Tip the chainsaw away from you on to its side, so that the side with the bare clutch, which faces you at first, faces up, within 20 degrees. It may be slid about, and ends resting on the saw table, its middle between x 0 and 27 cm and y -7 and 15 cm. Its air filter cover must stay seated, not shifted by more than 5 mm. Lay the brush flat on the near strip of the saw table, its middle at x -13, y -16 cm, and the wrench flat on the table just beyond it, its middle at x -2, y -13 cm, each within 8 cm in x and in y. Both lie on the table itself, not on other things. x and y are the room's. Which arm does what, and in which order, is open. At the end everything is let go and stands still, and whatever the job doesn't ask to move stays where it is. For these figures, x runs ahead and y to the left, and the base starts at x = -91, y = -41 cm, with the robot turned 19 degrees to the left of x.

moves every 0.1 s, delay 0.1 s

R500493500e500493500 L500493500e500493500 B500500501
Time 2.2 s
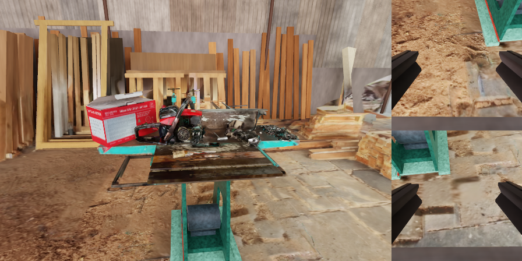C519 R606701372500568573600499501079e608644238 L400704371499569572600500501079e395644238 E500519

R500486501e499486501 L503485501e501486500
R500481502e499484501 L503481501e501484500
R499483502e499484501 L502482501e501484500
R499482502e499483501 L502481501e501483501
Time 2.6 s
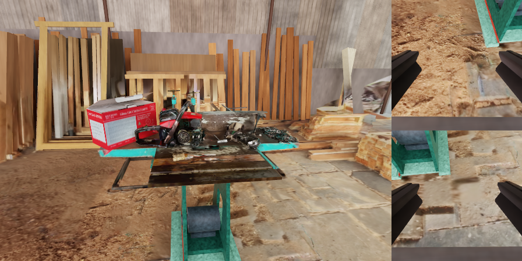C519 R605702372499568573600499502079e608644238 L399704371499569572600500501079e395644238 E500519

R499482501e499483501 L503481501e501483501
R500482501e499483501 L503481501e502483501
R500482502e499482501 L502481501e502483501
R499482502e499482501 L503481502e501482501
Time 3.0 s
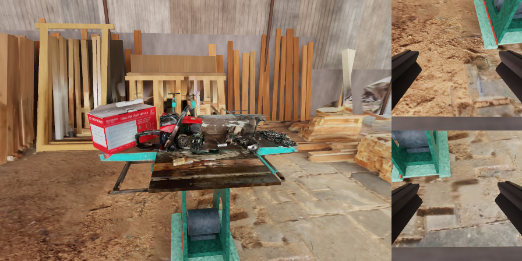C519 R605701372500568573600499502079e608644238 L399704371499569572600501501079e395644238 E500519

R500482502e499482501 L503482502e501483501
R500482502e499483501 L503482501e501483500
R499482502e499483501 L503481501e501483500
R499482501e499483501 L503481501e501483500
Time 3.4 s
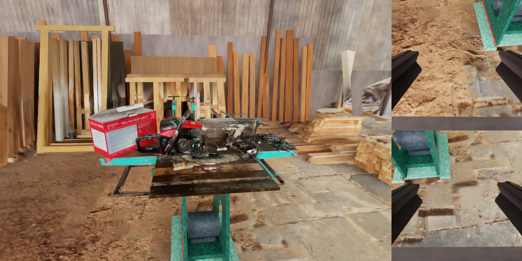C519 R605701372500568573600499502079e608644238 L399704371499569572600501501079e395644238 E500519

R500482501e499483501 L503481501e501483500
R500482502e499482501 L503482501e502482500
R500482502e499482501 L503482501e502482500
R499482502e499483501 L503481501e501483500
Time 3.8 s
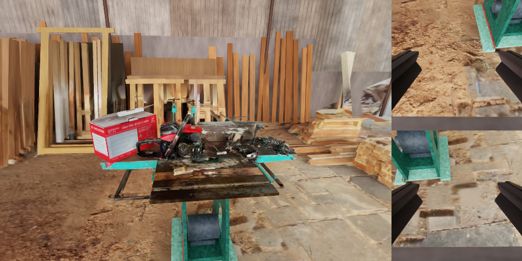C519 R606701372500568573600499502079e608644238 L399704371499569572600501501079e395644238 E500519

R499483502e500483501 L502481501e501483500
R500483501e500483501 L502481501e501483500
R500482501e499482501 L503481501e501482500
R499482502e499482501 L503482501e501482500
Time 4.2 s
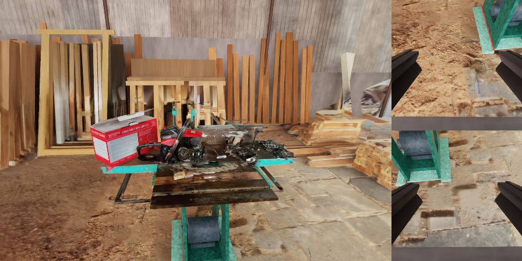C519 R605701372499568573600499502079e609644238 L399704371499569572600501501079e395644238 E500519

R499482502e499483501 L503481501e502483501
R500482502e499483501 L503481501e502483501
R500482501e499483501 L503481502e501483501
R500482501e499483501 L503481502e501483501
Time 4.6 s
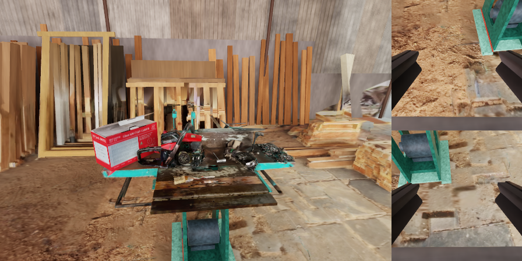C519 R605701372499568573600499502079e609644238 L399704371499569572600501501079e395644238 E500519

R500482502e499482501 L503482501e501482500
R499482502e499482501 L502482501e501482500
R499482502e499483501 L502481501e501483500
R500482502e499483501 L503481501e501483500
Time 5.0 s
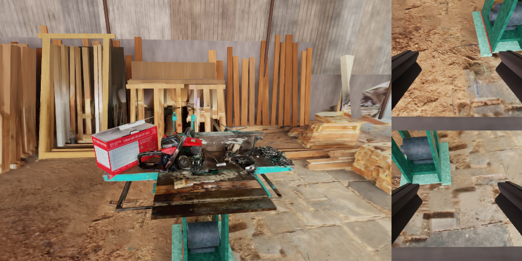C519 R606701372500568573600499502079e609644238 L399704371499569572600500501079e395644238 E500519

R500482501e499483501 L503482501e502483500
R499482501e499483501 L503481501e502483500
R499483502e499482501 L503481501e501483500
R500483502e499482501 L503481501e501482500
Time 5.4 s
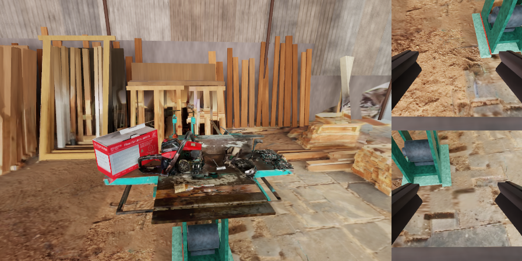C519 R606701372500568573600499502079e609644238 L399704371499569572600501501079e395644238 E500519

R500482502e499482501 L503481501e501483500
R499482502e499483501 L503482501e501483500
R499482502e499483501 L503482501e501483500
R500481502e499483501 L503481501e501483500
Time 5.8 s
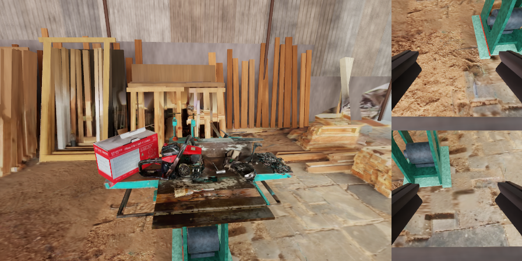C519 R606701372500568573600499502079e609644238 L399704371499569572600501501079e395644238 E500519

R500482501e499483501 L503481501e502483500
R500483501e499482500 L503482501e502482500
R499482502e499482501 L502481501e501482501
R499481502e499483501 L502481501e501483501
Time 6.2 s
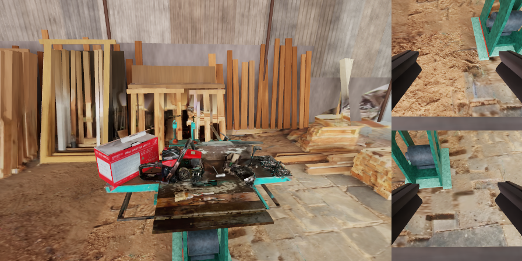C519 R606701372500568573600499502079e609644238 L399704371499569572600500501079e395644238 E500519

R500482502e499483501 L503482501e501483501
R500483501e499482501 L503482501e501483501
R500482501e499482501 L503481501e501482501
R499482502e499483501 L503481502e501483501
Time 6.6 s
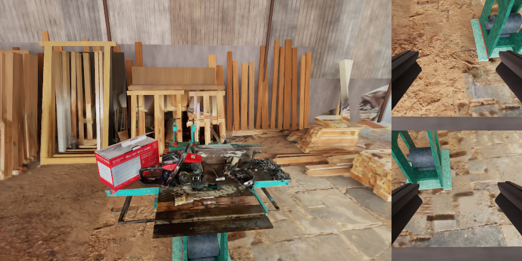C519 R606701372500568573600499502079e609644238 L399704371499569572600500501079e395644238 E500519

R499482502e499483501 L503481501e502483501
R500482502e499483501 L502481501e502483500
R500482502e499482501 L502482501e501482500
R499482501e499482501 L503482501e501482500
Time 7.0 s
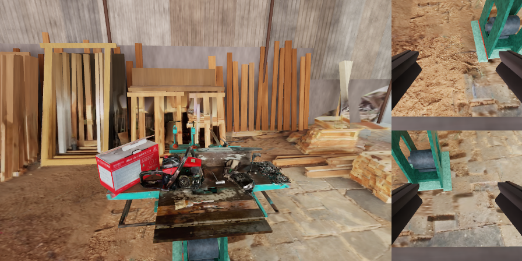C519 R606701372500568573600499502079e609644238 L399704371499569572600501501079e395644238 E500519

R499482501e499483501 L503481501e501483500
R500482502e499483501 L503481501e501483501
R500482502e499483501 L503481501e501483501
R499482502e499482501 L503481501e502483501
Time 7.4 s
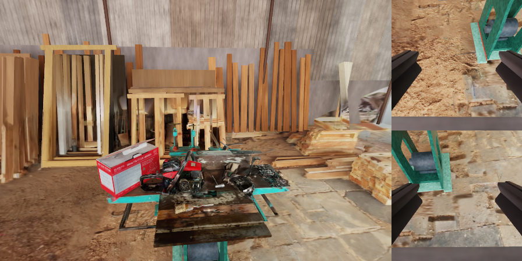C519 R606701372500568573600499502079e609644238 L399704371499569572600501501079e395644238 E500519

R499482502e499482501 L503482501e502483501
R500482502e499482501 L503481502e501483501
R500482502e499483501 L503481501e501483501
R499482501e499483501 L503481501e501483500
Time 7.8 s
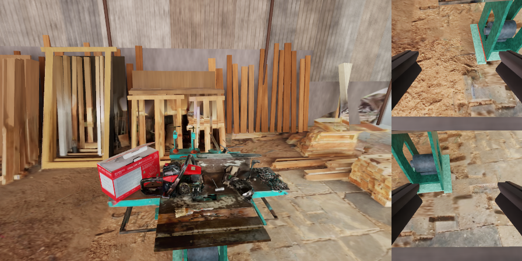C519 R606701372500568573600499502079e609644238 L399704371499569572600501501079e395645238 E500519

R499488501e499488501 L502488501e501488500
R500495502e499495501 L503495501e501495500
R500499502e499498501 L503498501e502498500
R499499502e499498501 L502498501e502498501
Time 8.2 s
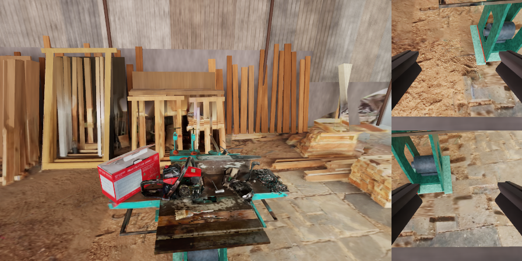C519 R606701372500568573600499502079e608644238 L399704371499569572600500501079e395644238 E500519

Re499498501 L503498501e501498500
Re499498501 L503498501e501498501
L502499501
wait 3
E500685
E500685
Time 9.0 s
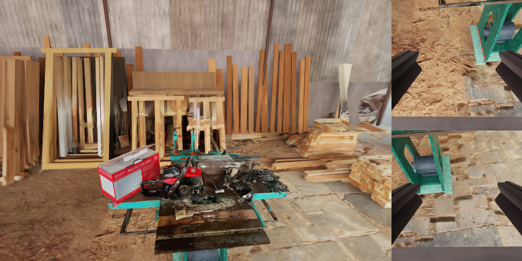C524 R606700371500568573600499501079e608643237 L400702371499569572600500500079e395643237 E500524

E500638
E500568
E500516
hold
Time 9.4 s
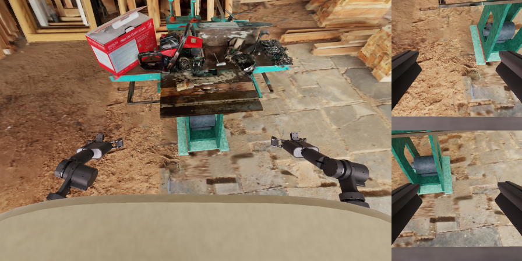C556 R607691368500568573600499501079e608634234 L401693369500569572600500500079e395634236 E500556

hold
R491498495499496499500 L507496497503502500500
R482496491498492498500 L514492494506505500500
R472494485496486496493 L522488489510508501495
R463493480495482495493 L529485486514509501495
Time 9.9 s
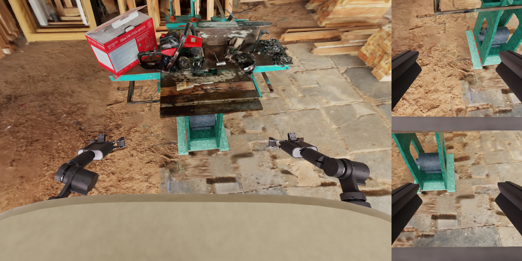C556 R601690365495570571600497509078e611633234 L405690368504563577600500494079e396634231 E500556

R457492477494480495489 L533483484515511501493
R454490476494478494495 L536482482516512501500
R453490476494477494493 L536482482516511501500
R453490476494477494495 L536482482516511501500
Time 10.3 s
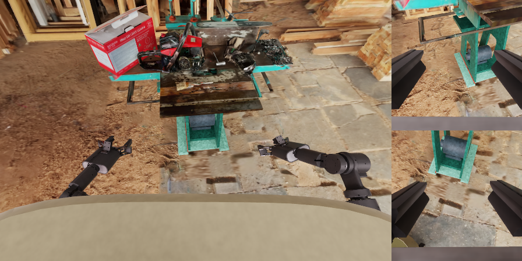C556 R582686355480577560591492541067e617632236 L420681362518543589597505478072e398632216 E500556

R453490476494477494492 L536481483516512501495
R453490476494478494500 L536481483516512501495
R453489477495478494493 L535481483517512501493
R452488476495477494495 L536479483517512501500
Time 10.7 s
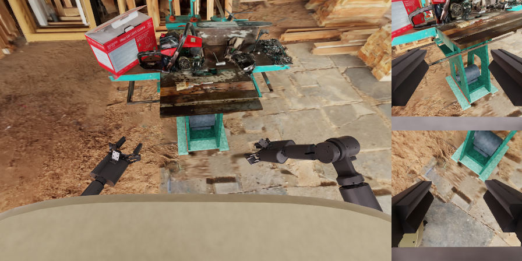C556 R561682345469585544570489570057e618629248 L436673355534520592592514463066e401631209 E500556

R453489476494478494492e487490539 L536480483516511501495
R453489477494478494495e482488541 L535480483516511501500
R453488477494477494492 L536480483516512500500
R452488476494477494500 L536480484516512500500
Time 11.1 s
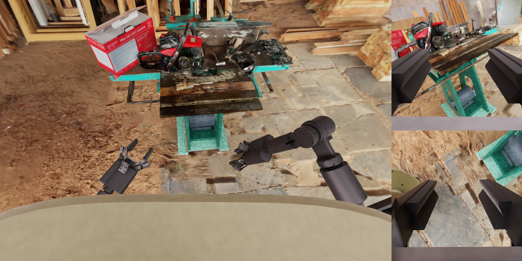C556 R540678334466591524541492591048e611626263 L452666346549499587584526453061e401631210 E500556

R455489478495479495493 L533481485516511501495
R458490480495481495500 L531481486515510501495
R468492485496486496500 L524485489511508500495
R477493489497489498500 L518490492508506500500
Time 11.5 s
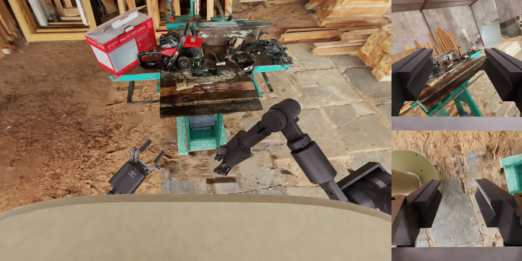C556 R522675325468595505512498599040e598620276 L466658340563481576576538447056e400633218 E500556

R489496494499494499500 L509495496504503501500
R497498499 L502498499
hold
hold
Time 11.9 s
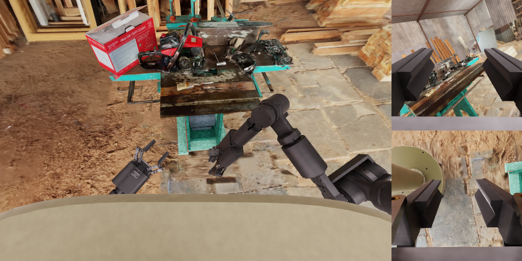C556 R518673323470595502504500600040e593618279 L470656338566477572573541446056e400633221 E500556

hold
B505498502
B509497503
B514495504
B517494504
B518494505
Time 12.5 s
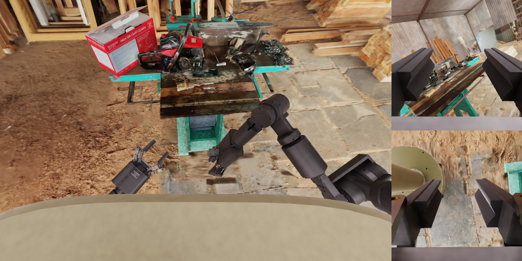C556 R518673323470595502504500600040e593618279 L470656338566477572573541446056e400633221 E500556

B518493505
B518493505
B518493505
B518493504
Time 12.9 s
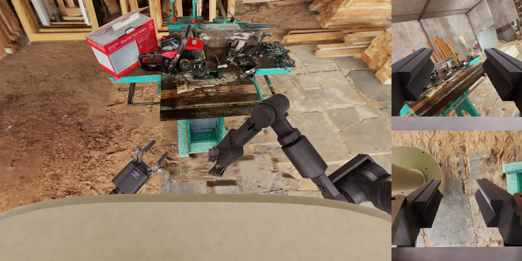C556 R518673323470595502504500600040e593618279 L470656338566477572573542446056e400633221 E500556

B518494504
B518494505
B518494505
B518493505
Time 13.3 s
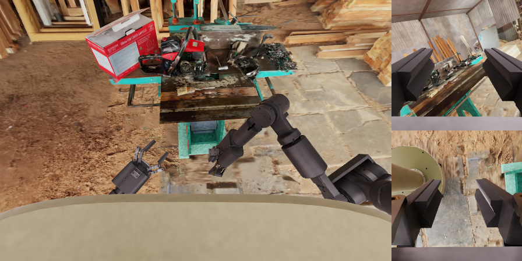C556 R518673323470595502504500600040e593618279 L470656338566477572573542446056e400633221 E500556

B518493505
B518493505
B518493504
B518493504
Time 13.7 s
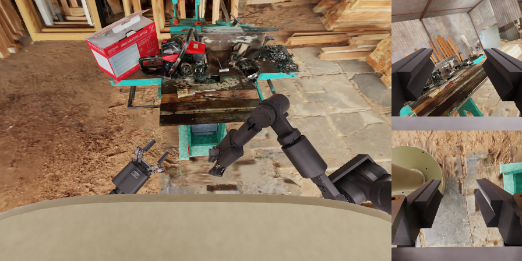C556 R518673323470595502504500600040e593618279 L470656338566477572573542446056e400633221 E500556

B518493505
B518493505
B518493505
B518493505
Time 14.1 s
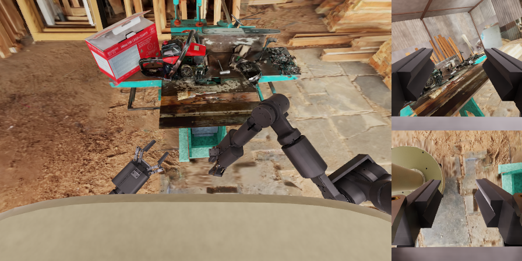C556 R518673323470595502504500600040e593618279 L470656338566477572573542446056e400633221 E500556

B518494505
B518494505
B518494505
B518493504
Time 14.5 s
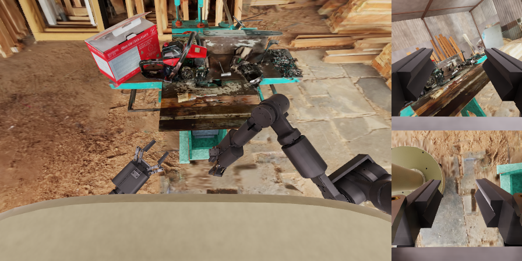C556 R518673323470595502504500600040e593618279 L470656338566477572573542446056e400633221 E500556

B518493504
B518493505
B518493505
B518493505
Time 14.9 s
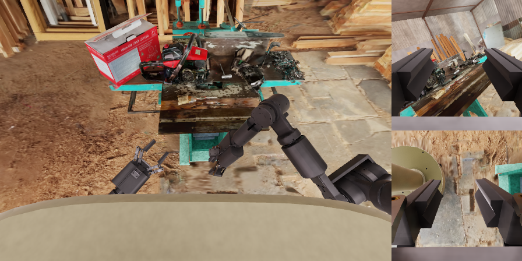C556 R518673323470595502504500600040e593618279 L470656338566477572573542446056e400633221 E500556

B518493505
B518493505
B518493505
B518493505
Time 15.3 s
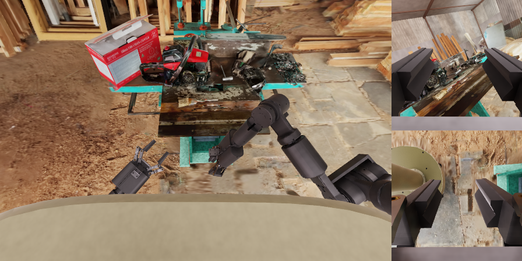C556 R518673323470595502504500600040e593618279 L470656338566477572573542446056e400633221 E500556

B518493504
B518493504
B518494505
B518494505
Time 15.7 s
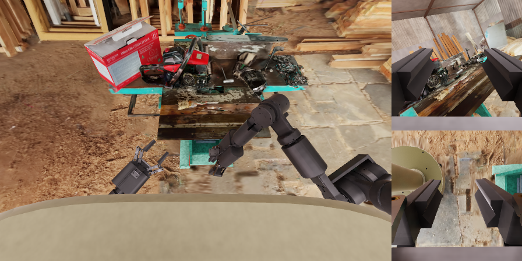C556 R518673323470595502504500600040e593618279 L470656338566477572573542446056e400633221 E500556

B518494505
B518493505
B518493505
B518493505
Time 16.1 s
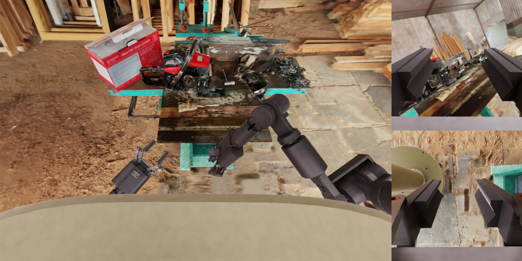C556 R518673323470595502504500600040e593618279 L470656338566477572573542446056e400633221 E500556

B518493505
B518493505
B518493504
B518493504
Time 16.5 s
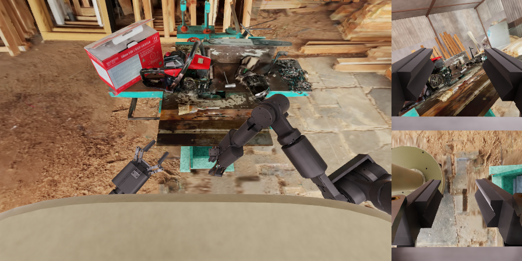C556 R518673323470595502504500600040e593618279 L470656338566477572573542446056e400633221 E500556

B518493504
B518493505
B518493505
B518493505
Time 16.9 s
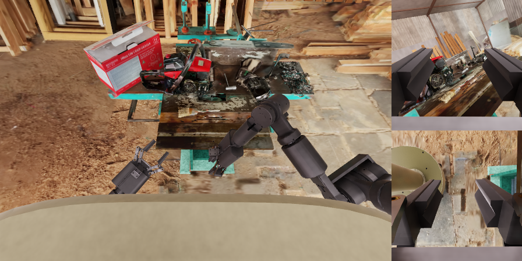C556 R518673323470595502504500600040e593618279 L470656338566477572573542446056e400633221 E500556

B518493505
B518493505
B518494505
B518494505
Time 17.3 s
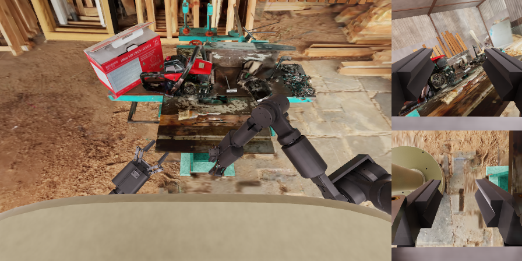C556 R518673323470595502504500600040e593618279 L470656338566477572573542446056e400633221 E500556

B518494505
B518493505
B518493504
B518493504
